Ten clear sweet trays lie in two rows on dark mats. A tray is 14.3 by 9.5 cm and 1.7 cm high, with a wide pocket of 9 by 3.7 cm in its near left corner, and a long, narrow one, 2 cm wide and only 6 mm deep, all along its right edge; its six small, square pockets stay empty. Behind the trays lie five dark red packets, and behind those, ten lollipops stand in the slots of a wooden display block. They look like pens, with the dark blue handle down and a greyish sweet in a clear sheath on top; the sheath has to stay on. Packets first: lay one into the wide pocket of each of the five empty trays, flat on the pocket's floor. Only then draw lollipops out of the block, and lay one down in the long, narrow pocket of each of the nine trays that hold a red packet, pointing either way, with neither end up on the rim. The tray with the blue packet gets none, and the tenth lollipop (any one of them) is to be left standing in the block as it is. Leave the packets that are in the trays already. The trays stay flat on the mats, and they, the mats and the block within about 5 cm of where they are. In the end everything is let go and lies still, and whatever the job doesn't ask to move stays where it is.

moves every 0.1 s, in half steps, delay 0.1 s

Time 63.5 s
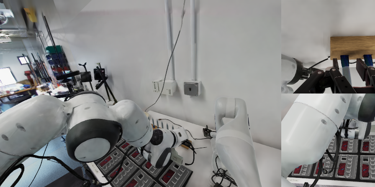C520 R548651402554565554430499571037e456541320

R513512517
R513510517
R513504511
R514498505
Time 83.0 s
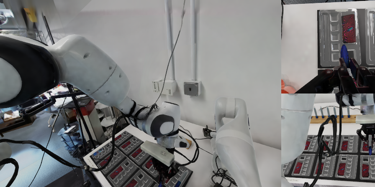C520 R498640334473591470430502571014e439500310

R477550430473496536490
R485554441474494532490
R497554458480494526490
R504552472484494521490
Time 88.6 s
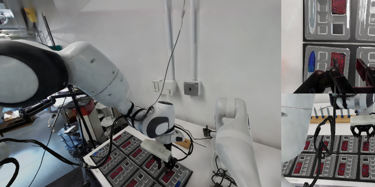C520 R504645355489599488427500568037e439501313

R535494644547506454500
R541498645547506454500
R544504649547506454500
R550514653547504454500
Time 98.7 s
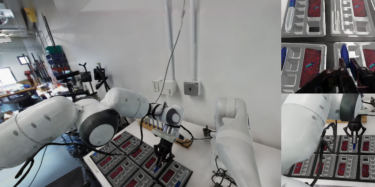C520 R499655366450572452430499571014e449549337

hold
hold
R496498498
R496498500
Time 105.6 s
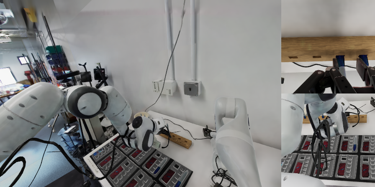C520 R524651428550569552429499570037e438535347

R516508503
R510506501
R504502500
hold
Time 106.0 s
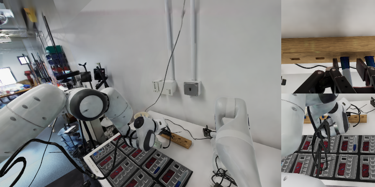C520 R526652429551569551430499571037e438537348

hold
R496496498
R496496498
R496496498
R496496498
R496496498
R496496498
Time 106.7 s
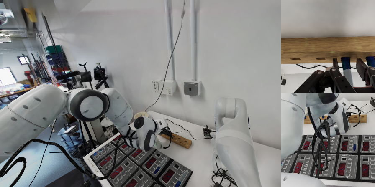C520 R526653429551569551430500571037e438538348

R496496498
R496496498
R496496498
R498498498
R498498496
R498498496
R498498496
R498500496
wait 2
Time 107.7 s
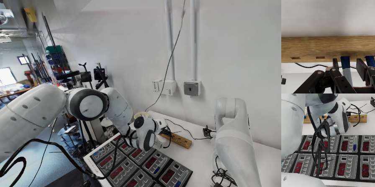C520 R526652429551569551429500571037e438537348

hold
hold
hold
hold
R500498502500500500463
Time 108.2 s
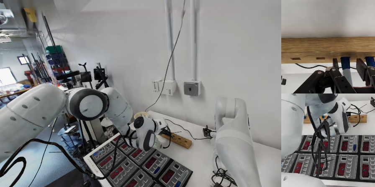C520 R526652428551569551429500571037e438537348

R502498502500498500463
R502500502500498500466
R500500502500498500475
R500502500500498500484
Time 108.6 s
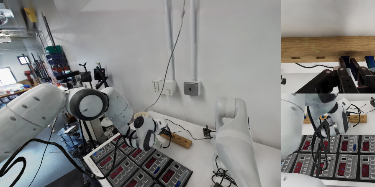C520 R526652428551569551429500571015e438537348

R500500500500500500485
R500498500500500500485
R500494500500500500485
R500482500
R500470500
R500458500
R500448500
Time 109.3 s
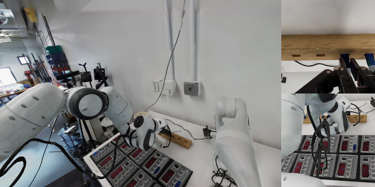C520 R526650429551569551429500571014e438536348

R498444500
R498444498
R480452479492498507490
R463458461485498515490
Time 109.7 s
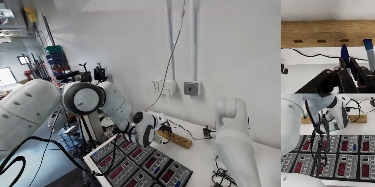C520 R527643429552568551430500571014e437530346

R438470428474500526490
R420474402467500537490
R404478379461500545490
R397478363458500549490
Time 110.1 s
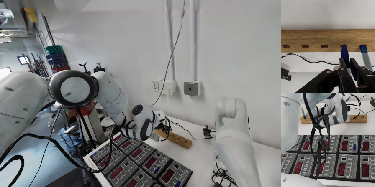C520 R521640421543580542430501571014e436518340

R397482353456500550490
R398486351454500548490e475408412
R401492353454500548490e473428432
R403498359455502548490
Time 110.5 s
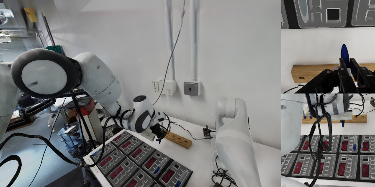C520 R507639400521596520430500571014e435503326

R405502365458504549490
R412504368460504549490
R418508370460504549490
R424510371459506547490
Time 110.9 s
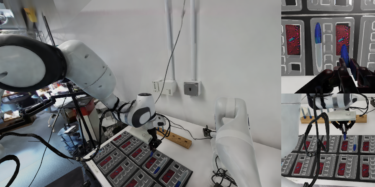C520 R492640378496600495430501571014e432497320

R428516375459506547490
R433518379459506547490
R445524390461506545490
R454534401463508543490
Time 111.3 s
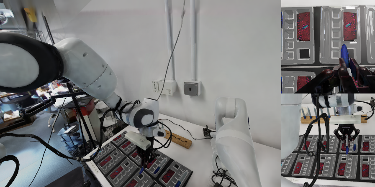C520 R478641356472592472430501571014e433497318

R470544422469508536490
R479548435472506532490
R490550453478506524490
R499548464481504519490
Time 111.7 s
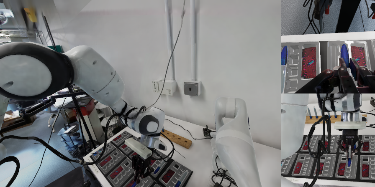C520 R469645341455579458431499573014e437502319

R508544475487502511490
R513542481490502505490
R519540490494500500490
R522536496
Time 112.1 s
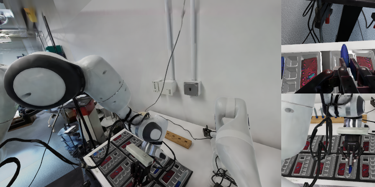C520 R466649336448572455432498573014e441507320

R526534502
R528534504
R529530506
R529528506
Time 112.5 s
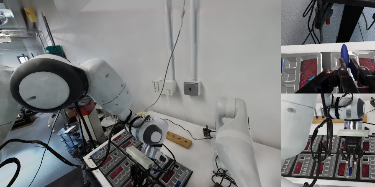C520 R465652335447571454432497573014e442509320

R529524506
R529524506
R525520506
R517516507
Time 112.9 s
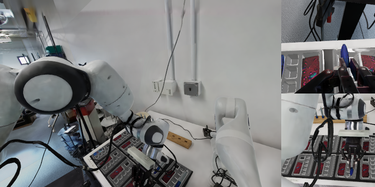C520 R467653335448572454432498573014e443511321

R508510505
R502504504
hold
hold
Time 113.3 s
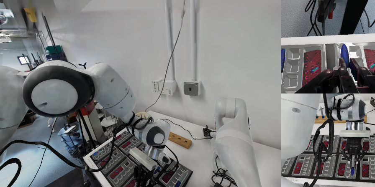C520 R469655336449572453432499573014e444513322

R498496498
R498496498
R498496498
R498496498
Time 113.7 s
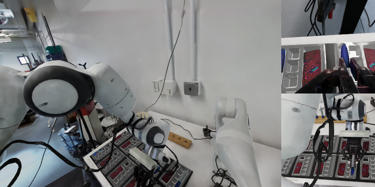C520 R469655336449572453432500573014e444513322

R498496498
R498496498
R498496498
R498496498
R498496498
R498496498
R498496498
R498496496
R496498496
R498498496
R498500498
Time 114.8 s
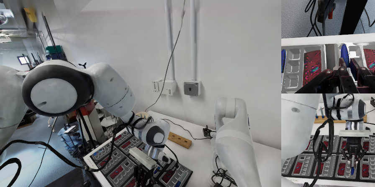C520 R469655336449572453432500573014e444512322

hold
hold
hold
R500500500500500500522
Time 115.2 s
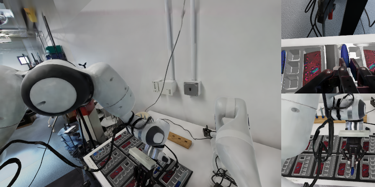C520 R469655336449572453432500573014e444512322

R500500500500500500522
R500500500500500500522
R500500500500500500514
R507486517506500496506
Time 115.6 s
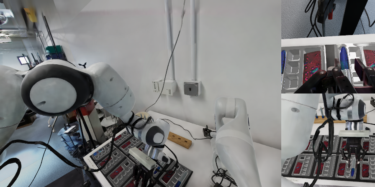C520 R469655336449572453432500573034e444512322

R515472535509500491500
R525460568520500478500
R532452598532500469500
R534450626541500461500
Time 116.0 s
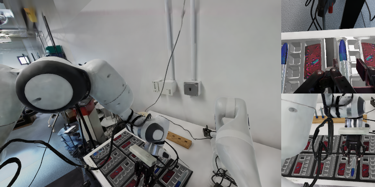C520 R473653341455578457431500573037e442509321

R533452640545502456500
R533458646547502456500
R533466646549504456500
R535476646549504456500
